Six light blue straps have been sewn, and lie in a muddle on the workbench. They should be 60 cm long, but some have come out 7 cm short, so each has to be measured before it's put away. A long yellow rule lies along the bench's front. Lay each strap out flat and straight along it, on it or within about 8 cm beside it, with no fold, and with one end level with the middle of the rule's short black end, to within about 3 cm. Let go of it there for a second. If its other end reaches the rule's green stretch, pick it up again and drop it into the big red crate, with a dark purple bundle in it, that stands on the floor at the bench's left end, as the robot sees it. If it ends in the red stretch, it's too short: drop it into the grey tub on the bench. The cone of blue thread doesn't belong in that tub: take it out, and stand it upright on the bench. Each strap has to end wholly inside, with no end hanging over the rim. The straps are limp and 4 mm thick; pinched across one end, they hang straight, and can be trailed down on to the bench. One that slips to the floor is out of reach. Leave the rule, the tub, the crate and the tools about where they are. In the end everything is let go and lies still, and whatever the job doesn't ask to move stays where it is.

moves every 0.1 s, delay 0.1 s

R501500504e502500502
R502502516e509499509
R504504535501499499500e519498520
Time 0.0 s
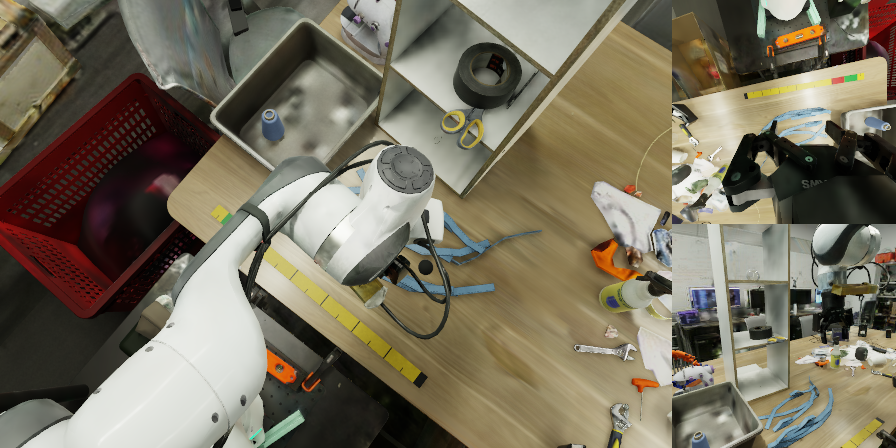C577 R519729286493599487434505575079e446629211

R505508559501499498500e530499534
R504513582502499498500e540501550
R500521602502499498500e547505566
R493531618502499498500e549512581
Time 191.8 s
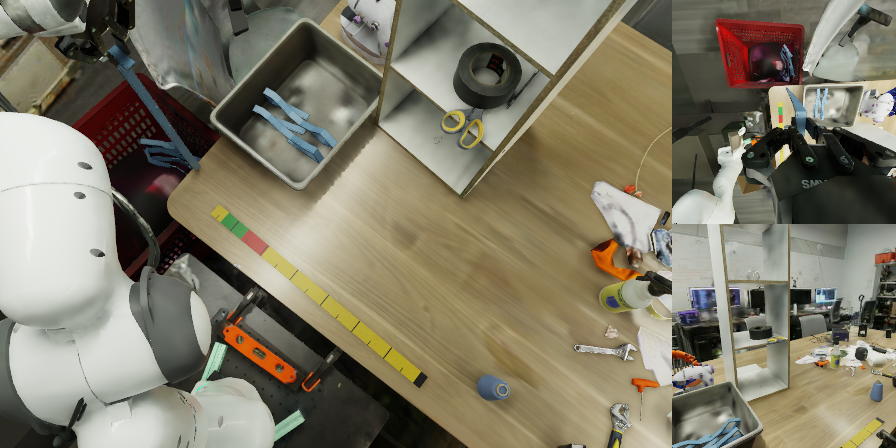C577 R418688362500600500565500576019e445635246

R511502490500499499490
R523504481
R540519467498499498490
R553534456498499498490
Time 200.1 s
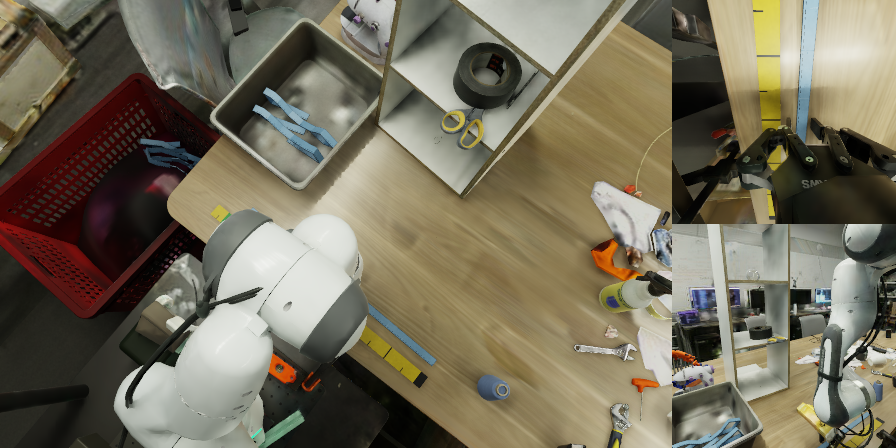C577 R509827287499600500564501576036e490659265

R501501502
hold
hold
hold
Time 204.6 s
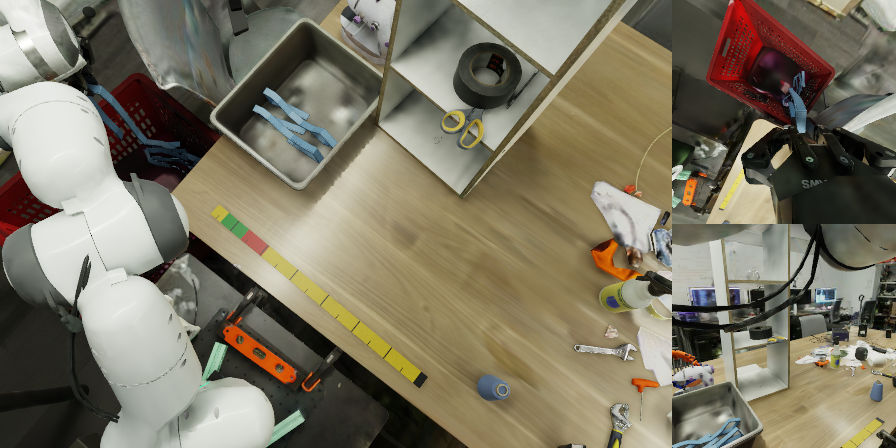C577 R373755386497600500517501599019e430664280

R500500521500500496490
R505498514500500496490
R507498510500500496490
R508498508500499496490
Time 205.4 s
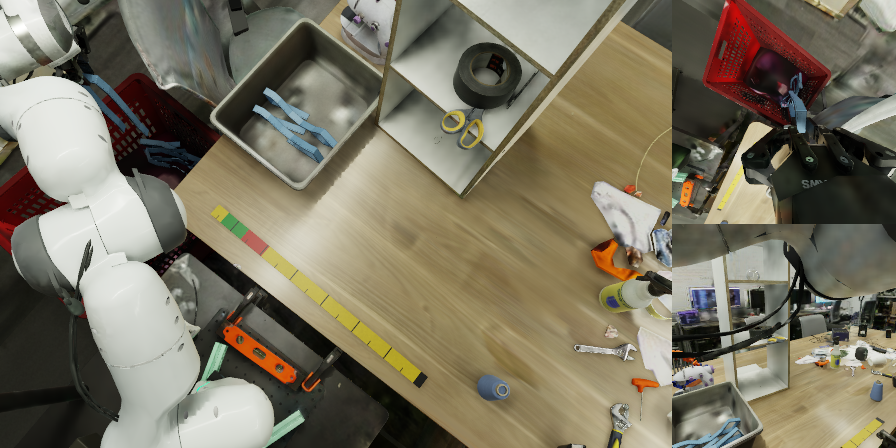C577 R373755391499600500517500599019e427671284

R502500501
hold
R501500500500500500540
R501500500500500500540
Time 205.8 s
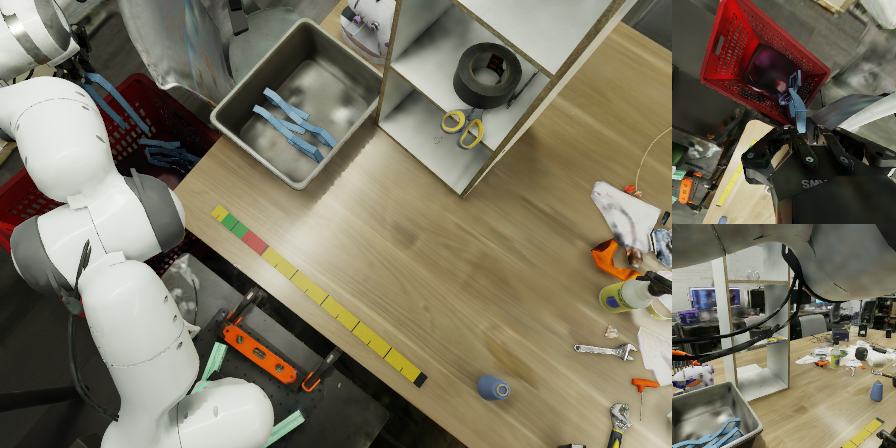C577 R373755391500600500516500599024e426672284

R501500500500500501540
R501500499500500501540
R507497490500500501540
R514493481500500501535
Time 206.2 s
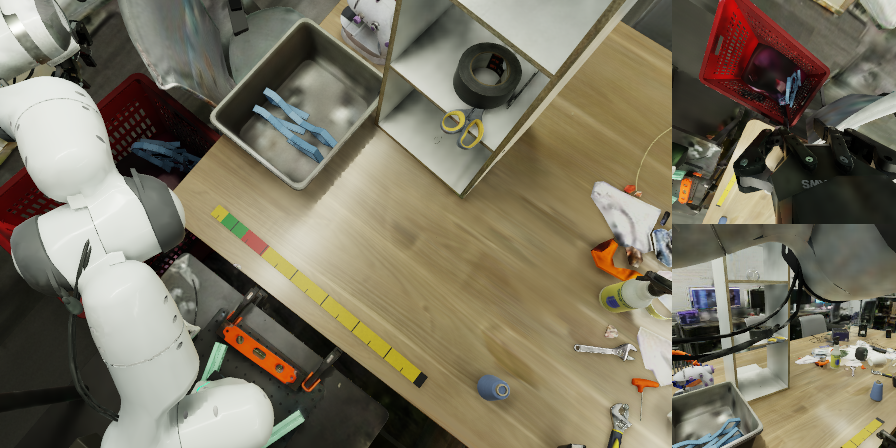C577 R373755391501600500516500599053e427670283

R529482466500500501527
R542469453500500501518
R549461443500500501510
R551458436
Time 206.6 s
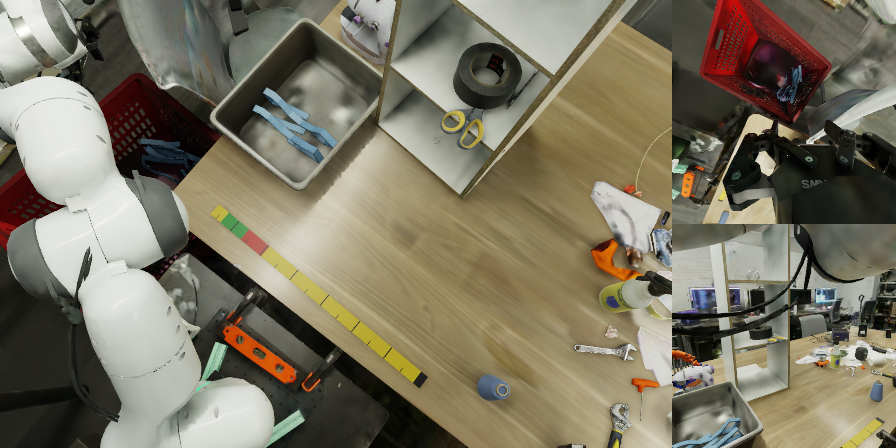C577 R384748385503600500517500599079e432659276

R541466440
R531477447500500503500
R519488459500500503500
R510496468500499504500
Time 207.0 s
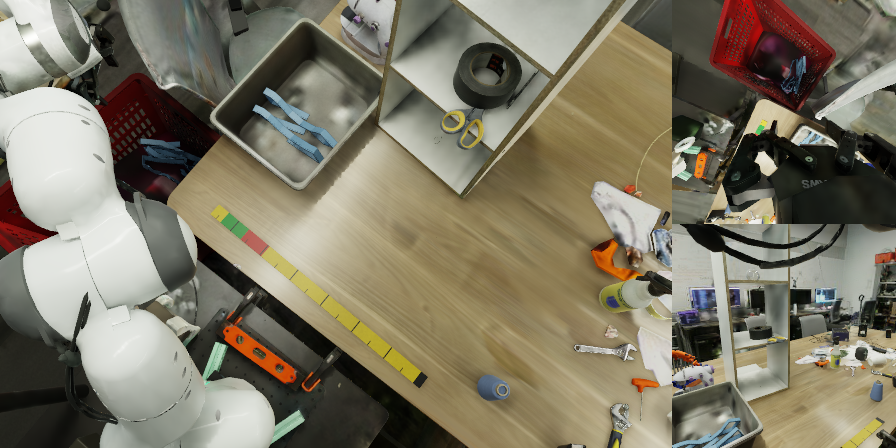C577 R394740375503600499517500599079e437648267

R503501478500499504500
R500502484501500504500
R498502488501500504500
R497501489501500504500
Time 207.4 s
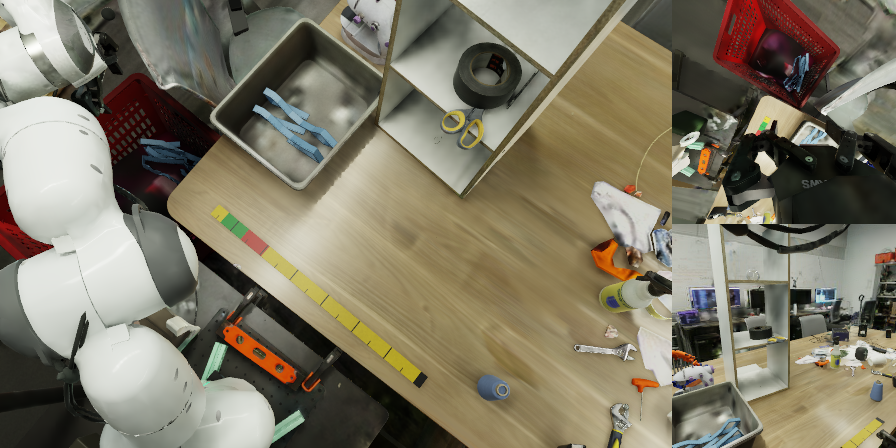C577 R396740372503600499516500599079e439645263

R497500490501500504500
R497500490501500504500
R499500490500500503500
R500501491
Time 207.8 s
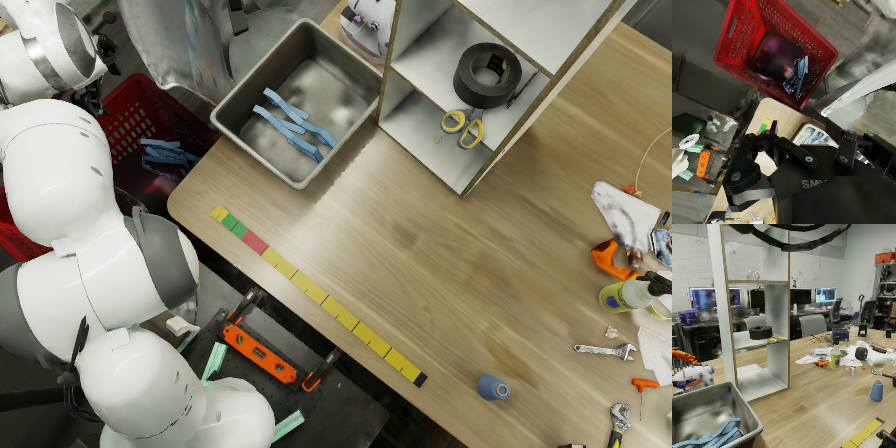C577 R395739371501600500516500599079e439644262

R501503493
R500503497
R499503499
R499502501
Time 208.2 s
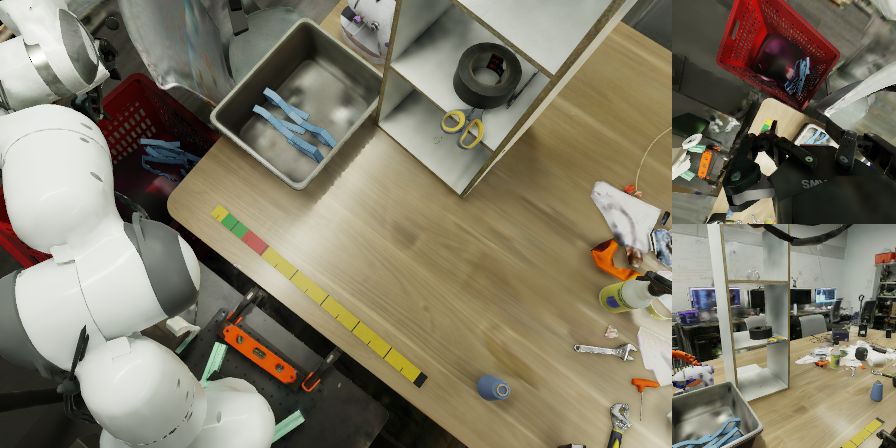C577 R395740369500600500516500599079e440643261

R499500502
R499500503
R499500503
R499500503
R499500503
R499500503
R499500503
R499500502
R499500502
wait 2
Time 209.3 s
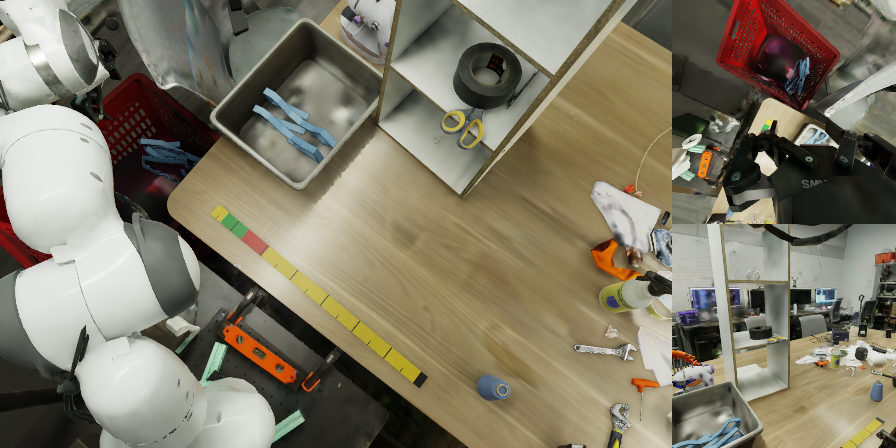C577 R395739369500600500516500599079e440643261

hold
hold
hold
hold
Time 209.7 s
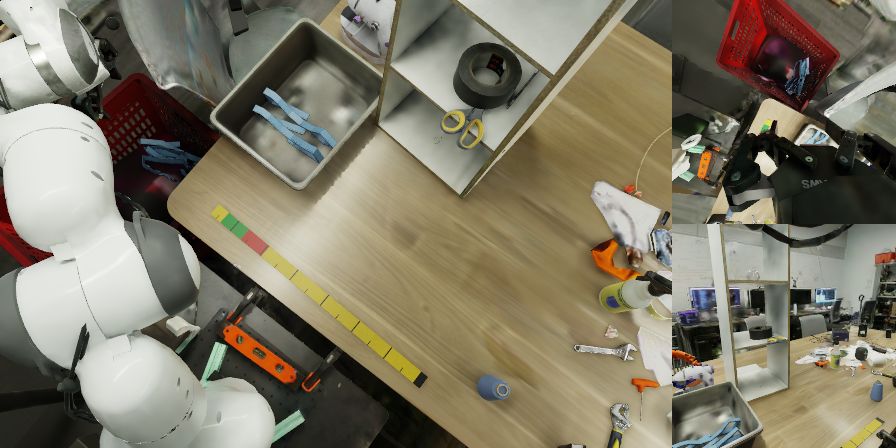C577 R395740369500600500516500599079e440643261

hold
hold
hold
hold
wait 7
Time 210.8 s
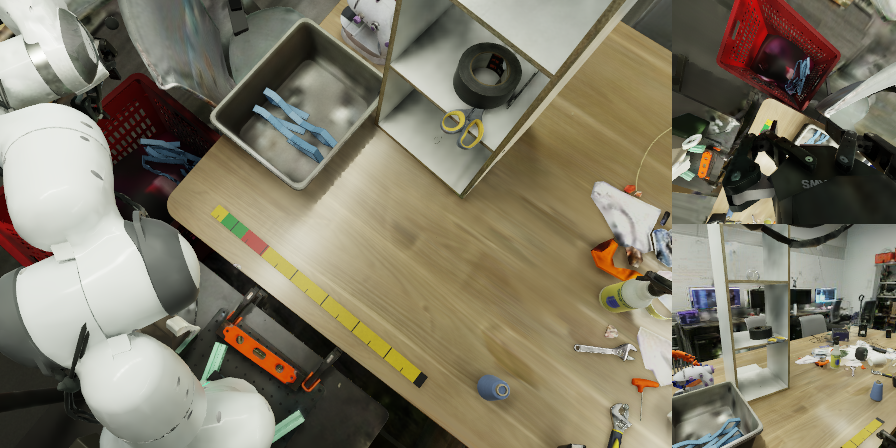C577 R395740369500600500516500599079e440643261

hold
hold
hold
hold
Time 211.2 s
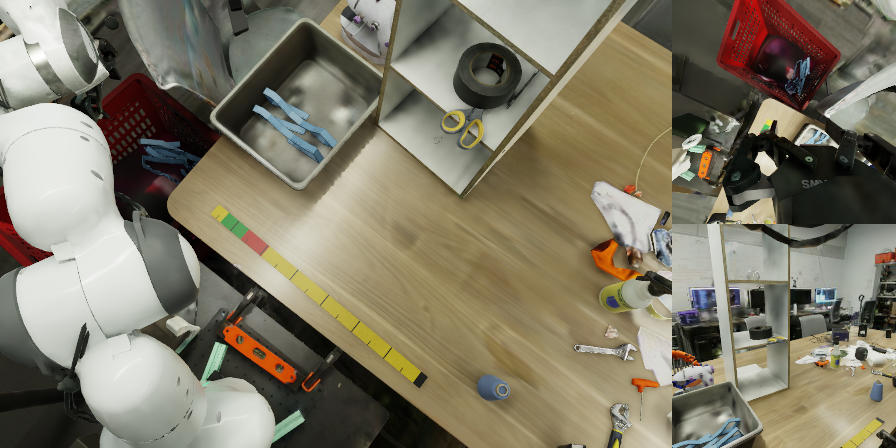C577 R395740369500600500516500599079e440643261

done
